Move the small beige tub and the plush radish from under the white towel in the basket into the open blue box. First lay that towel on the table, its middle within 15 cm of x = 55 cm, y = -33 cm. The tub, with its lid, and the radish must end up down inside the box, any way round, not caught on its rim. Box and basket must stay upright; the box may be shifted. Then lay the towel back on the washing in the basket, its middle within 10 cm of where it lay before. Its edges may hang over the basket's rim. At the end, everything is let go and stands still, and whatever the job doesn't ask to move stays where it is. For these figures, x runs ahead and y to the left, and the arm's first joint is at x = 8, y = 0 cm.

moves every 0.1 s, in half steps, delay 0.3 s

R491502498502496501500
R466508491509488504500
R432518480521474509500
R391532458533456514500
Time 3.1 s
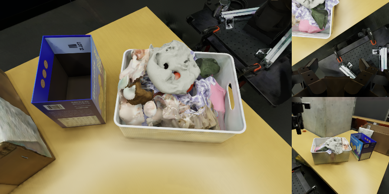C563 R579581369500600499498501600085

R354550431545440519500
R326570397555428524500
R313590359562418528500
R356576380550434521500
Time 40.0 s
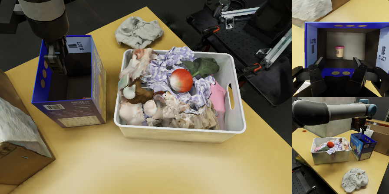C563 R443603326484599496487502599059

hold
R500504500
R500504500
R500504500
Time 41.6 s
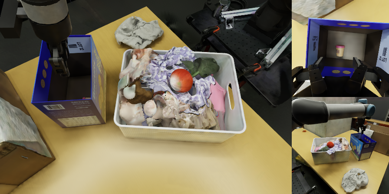C563 R445604324483598497478499597059

R562500468522430511500
R570502468524424510500
R578502468526418511500
R587504469528414511500
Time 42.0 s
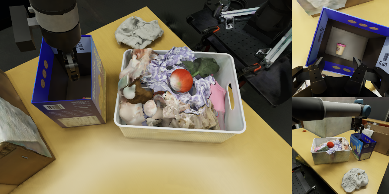C563 R451604321480598500456491589059

R594506472532410512500
R603508473534406511500
R610508478536404511500
R615510480538402510500
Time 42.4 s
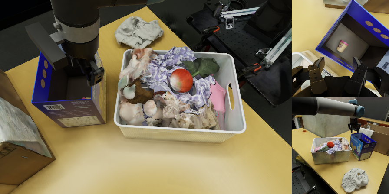C563 R460605317475597503429480568059

R620510485540400510500
R626512490542400509500
R630514497544400508500
R634514502544400508500
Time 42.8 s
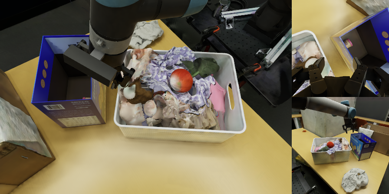C563 R473607314469595506410469531059

R635516508546402508500
R637516514546402508500
R636516518548406507500
R635516522548408507500
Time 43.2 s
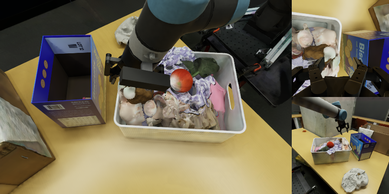C563 R487608314464593508407464491059

R632516527548412507500
R629516532545416506500
R624516536545420506500
R618516538543426507500
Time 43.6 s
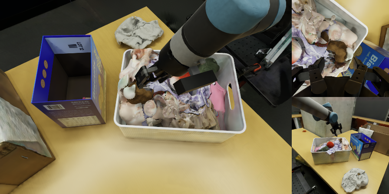C563 R505611316456589511423469445059

R610516538541430505500
R604514537539436506500
R593514536537442504500
R584512535532450503500
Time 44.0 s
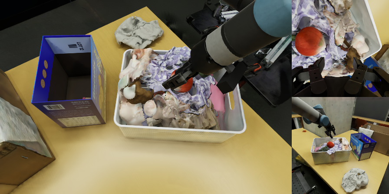C563 R520613320450586511446480418059

R573510531528456503500
R560508529523464502500
R548506524519472503500
R534504518513480503500
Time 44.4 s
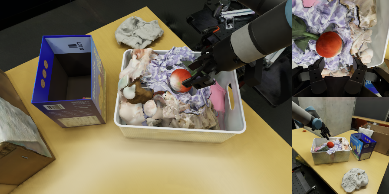C563 R531615324446584512467492406059

R522500511509486502500
R512500505504492501500
R505498503
hold
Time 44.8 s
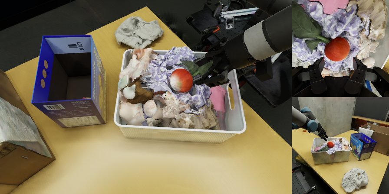C563 R536616327444582512478499402059

hold
hold
hold
hold
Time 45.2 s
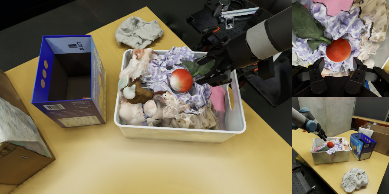C563 R537616327444582512480500402059

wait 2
R494510502500502500515
R487520504500504500515
R480530503500504500515
R476538505502506499514
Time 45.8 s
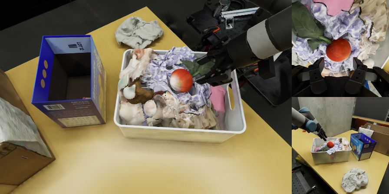C563 R537616327444582511480500402059

R479534506
R477536506502504499510
R475536507500504500510
R472538506500504500511
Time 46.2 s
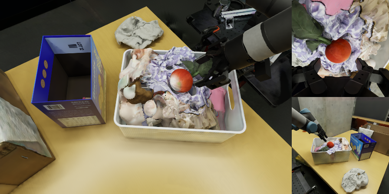C563 R535619328444582512478500402074

R471542506500504500510
R469544509
R469546509
R475538507
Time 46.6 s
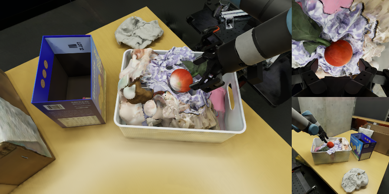C563 R533623328444582513477500403084

R475538507
R475538507
R473542508
R479534506502502499460
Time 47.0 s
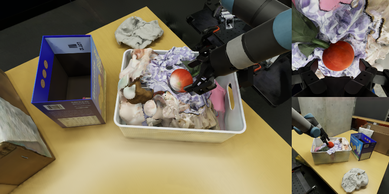C563 R529627329444582513476500403085

R485526504502502499460
R488518503500502500460
R492510502
R494506502500500500460
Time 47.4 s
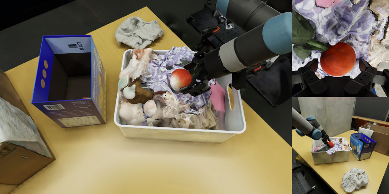C563 R527631330444582514476500403084

R496504501500500500460
R496504501500500500460
R498504501502500499460
hold
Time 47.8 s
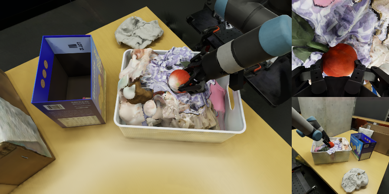C563 R526632330444582514476500403055

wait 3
R502492499
R502480499
R502468499
R502460499
R502452499
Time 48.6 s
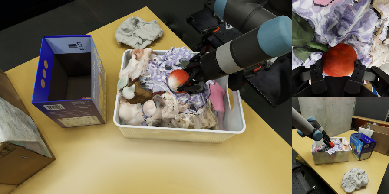C563 R526632330444582514476500403055

R502448499
R502444499
R502444499
R501442498
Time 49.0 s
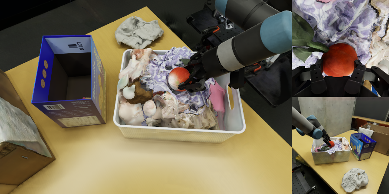C563 R526628330444582515476501403055

R499442498
R499450498
R499450498
R502450499
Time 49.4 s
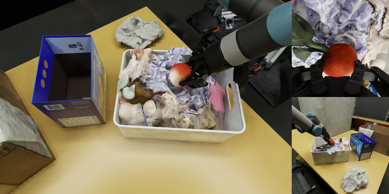C563 R526622330445582515476501403055

R502448499
R502444499
R502442499
R501444498
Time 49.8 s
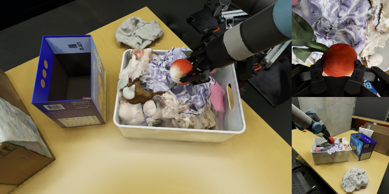C563 R526617330445582515476501403055

R501444498
R501444498
R502448499
R502458499
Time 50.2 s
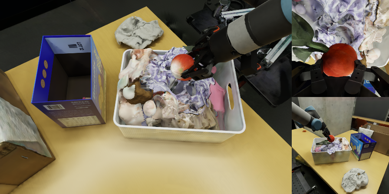C563 R526611330445582515476501403055

R502470499
R502480499
R502486499
R502488499
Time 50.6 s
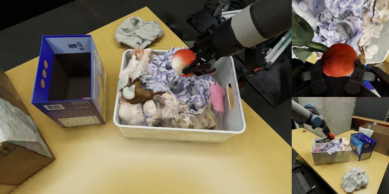C563 R526607330445582515476501403055

R502490499
R502490499
R500494500
R499496498
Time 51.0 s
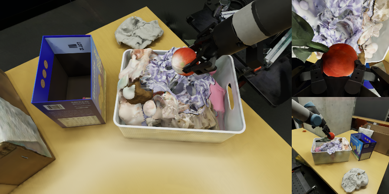C563 R526606330444582515476501403055

hold
hold
hold
hold
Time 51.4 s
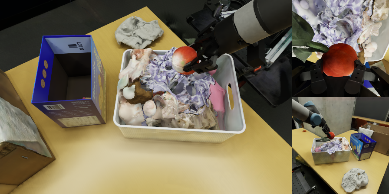C563 R526605330444582515476501403055

hold
R498502501498502499490
R491502498496506499490
R482500495491512498490
R466498491485520498490
R451496487481528497490
R436494485474538497490
R422492482470546496490
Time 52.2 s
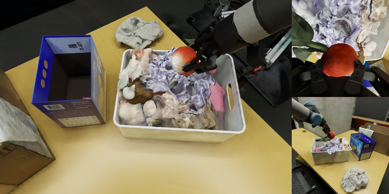C563 R525604329445582514473498404055

R410490482465556495490
R398490483461564494490
R387488484457570493490
R378488488454576492490
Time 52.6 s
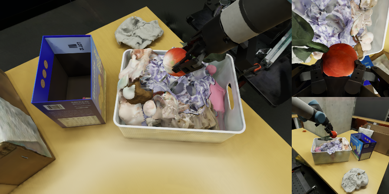C563 R517603327448584513458488410055

R371488492452582493490
R366488496450588491490
R363488501450592491490
R360488506449596489490
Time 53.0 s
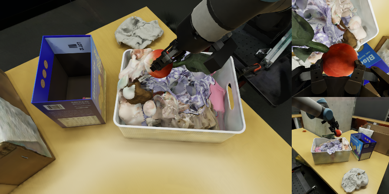C563 R504601325454588512434475429055

R360488512449600489490
R362488518451602489490
R364490526453604488490
R367490531455604488490
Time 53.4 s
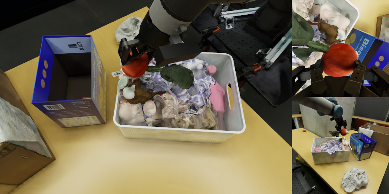C563 R488599324461592509412466466055

R373492536457602487490
R380494540459600487490
R388494544461598486490
R395496546463594485490
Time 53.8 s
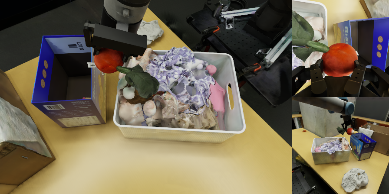C563 R473597326468594507406467506055

R403496548465590487490
R412498548469586486490
R422500547472578487490
R431500544476572488490
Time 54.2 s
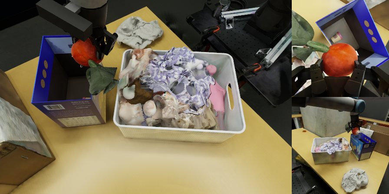C563 R458595331475597501418478553055

R443502541478562489490
R452504536483552490490
R462504529485542492490
R473506522490530493490
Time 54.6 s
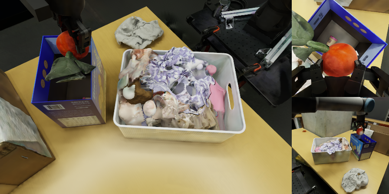C563 R449594336480598497438489578055

R482506516495520495490
R489506511497512497490
R492506508499506498490
R496506507
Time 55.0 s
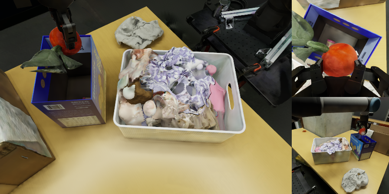C563 R445594339482598495451496587055

R495506505
R497506505
R499506502
R499504502
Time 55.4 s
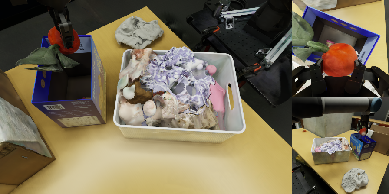C563 R445594340483598495453496588055

hold
hold
hold
hold
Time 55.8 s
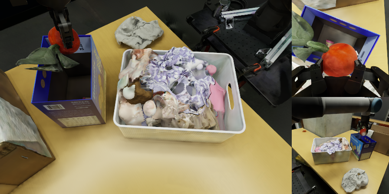C563 R444595340483598495454496589055

R488576495500502494490
R475748492503508481490
R475744492503508481490
R482710495501508483490
R494810500503512474490
R500746500503510481490
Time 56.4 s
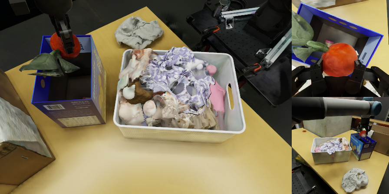C563 R442609340487599496455498589055

R511778503504510478490
R513706503503508482490
R513640503501504489490
R509582502500502494490
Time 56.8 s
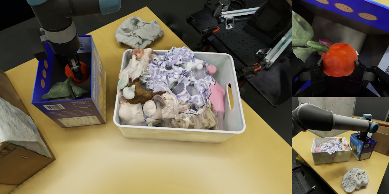C563 R441636340494600497458500591055

R506542500
R504522501
R502512499
R502506499
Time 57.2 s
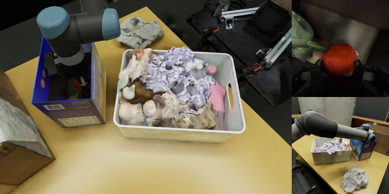C563 R442656340499600498460501592055

hold
hold
hold
hold
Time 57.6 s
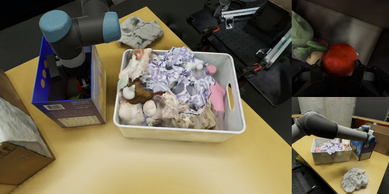C563 R442658340500600498460502592055

R500498500500500500530
R500498500500500500530
R500498500500500500530
R500498500500500500530
